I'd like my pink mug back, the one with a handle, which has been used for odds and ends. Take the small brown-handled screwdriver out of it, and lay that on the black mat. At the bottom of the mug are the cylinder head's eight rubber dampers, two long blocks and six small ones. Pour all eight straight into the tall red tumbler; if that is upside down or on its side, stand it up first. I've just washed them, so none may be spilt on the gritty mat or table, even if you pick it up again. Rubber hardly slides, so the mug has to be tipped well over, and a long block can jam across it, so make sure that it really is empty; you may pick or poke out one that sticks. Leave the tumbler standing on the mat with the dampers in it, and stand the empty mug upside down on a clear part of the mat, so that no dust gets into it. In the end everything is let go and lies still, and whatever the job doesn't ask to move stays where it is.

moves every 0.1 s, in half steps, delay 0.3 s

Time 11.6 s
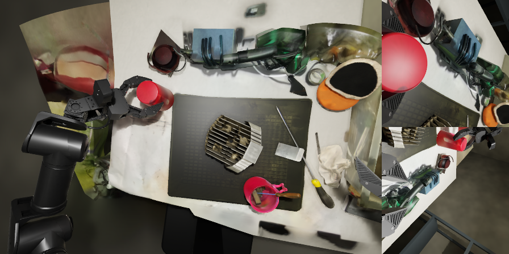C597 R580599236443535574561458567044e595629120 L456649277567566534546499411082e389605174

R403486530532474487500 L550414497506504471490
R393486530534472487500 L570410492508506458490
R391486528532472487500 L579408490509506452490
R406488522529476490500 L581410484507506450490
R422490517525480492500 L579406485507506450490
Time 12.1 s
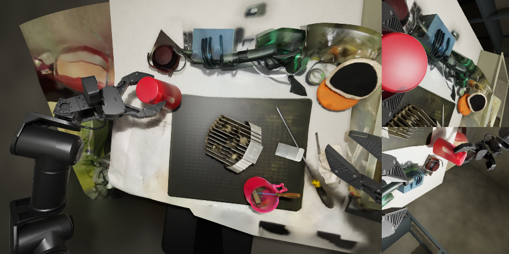C597 R558595243432523569541434563044e592630125 L467629276581547534542493409082e392608174

R445494512516486496500e508496525 L576406483507506449490
R463496507510490497500e511494517 L576406481507506449490
R484500502506496497500 L573404477507504449490
R496500503 L573402473507504449490
L569402472507506449490
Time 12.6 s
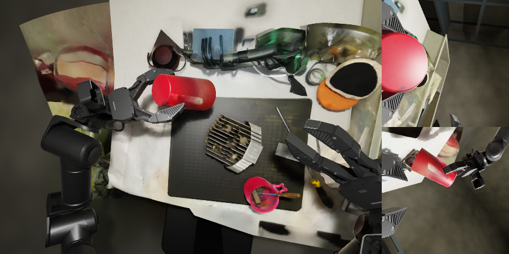C597 R541593247422515561527420554044e591630132 L488605271595503530530482406082e405621173

L566402470507506450490
L559414473506504457490
L549424475505504463490
L534446483502502473490
L523462489502502484490
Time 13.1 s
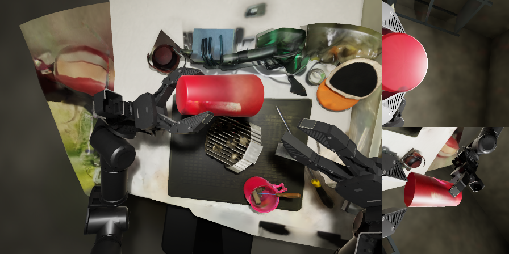C597 R540592247422515561527420553044e592630133 L503583265589463526518476405082e422631172

L511480494501502492490e495496507
L506490497e485494506
L504502499
hold
hold
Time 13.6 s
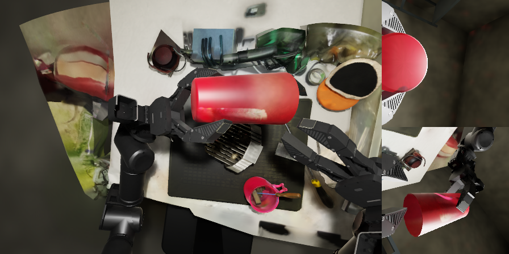C597 R540593247422515561527420553044e592630133 L509573262582448524512475404082e432634171

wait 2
R489502508500500498500
R476504516
R457504526499500496500
R445508536499500494500
R444506534
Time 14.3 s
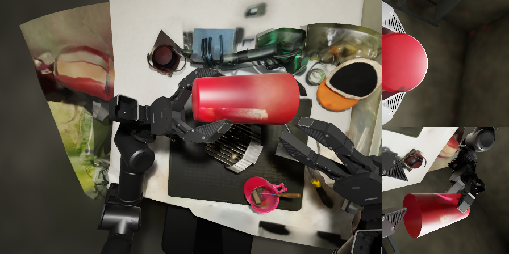C597 R538593249423516561526420553044e591630135 L510573262582448523512475404082e431634172

R452506531
R467504523e503494522
R480500513e512492514
R493502505
hold
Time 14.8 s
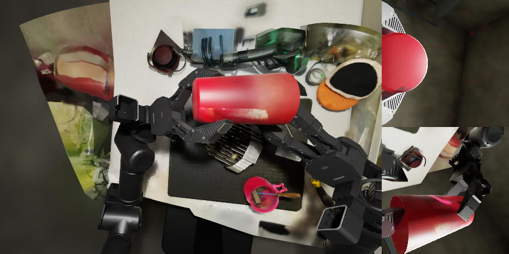C597 R526596257423517562525419554044e588630142 L510573262582448523512475404082e431634172

hold
hold
hold
R500498500502500500460
R498498500502500500460
R500500500500500500466
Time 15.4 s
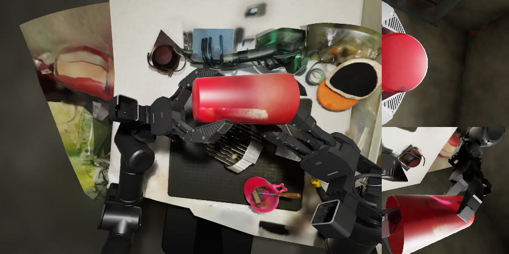C597 R525596258423518561524419554044e589629143 L510573262582448523512475404082e431634172

R500500500500500500485
R500502498500500500490
R500502498500500500490
R500502500500500500490
hold
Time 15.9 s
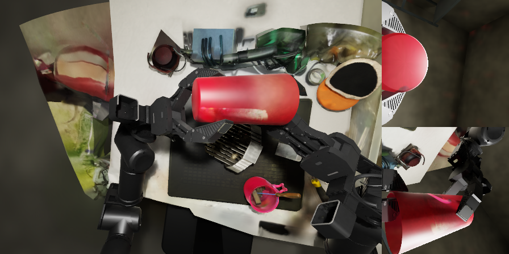C597 R525595258423517562524419553010e590629143 L510573262582448523512475404082e431634172

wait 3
L500500500500500500519
L500500500500500500519
L500500500500500500517
R500494500 L500500500500500500508
R500494500
R500494500
R500496500
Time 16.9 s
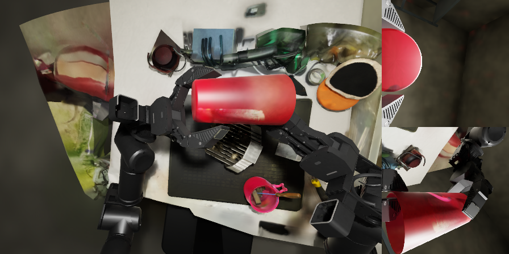C597 R525596258423518562524419554010e590629143 L510573262582448523512475404100e431634172

hold
L492506499
L485510496
L466524491
L451534485e458498472
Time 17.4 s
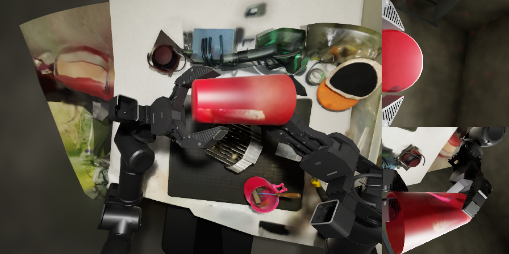C597 R525596258423518562524419553010e590629143 L509573262582448523512476404100e430634171

L443550484498500502500e449496467
L445564482497502505500
R498498498500498498491e512494502 L469576484492508511500
R497498496e514494500 L492582487488512516500
R488500484508494489491 L531588489483518521500
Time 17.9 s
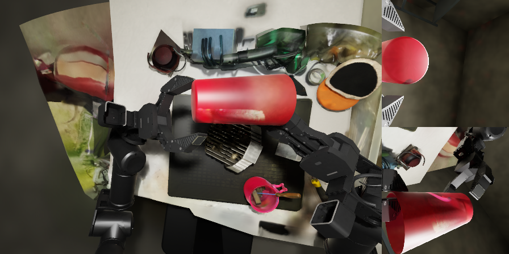C597 R525596258423518562524419553010e590629143 L499580258582448522511476404100e423634167

R478502471514490482491 L561598491478524527500
R465502455521486475491 L575596489478528529500
R457504444528482468491 L575594491478528529500
R455510438529478461491 L569580490480524527500
R455514438530476459491 L557568492483520523500
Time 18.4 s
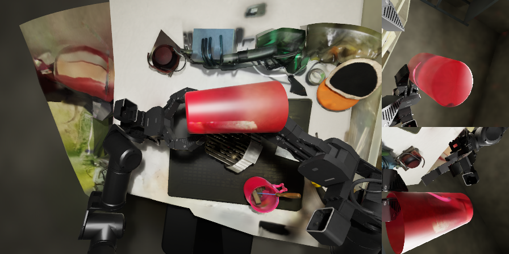C597 R521595252422521559511412546010e594627143 L506604255594469513501462408100e417631168

R457516440533476461491 L540548494488514516500e518494528
R457520444531476461491 L527532494492510511500
R460524447530474459491 L514514498497504505500
R462526449532474459491 L506506499
R465532453531474461491 L504504497
